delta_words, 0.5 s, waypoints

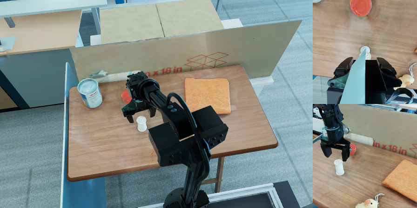R -49 611 372, -1 100 1, 94 1 33, 50. Camera 692, 0 83 56, 100 1 0

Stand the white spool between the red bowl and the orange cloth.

R left 2 down 42 away 4 cw 1
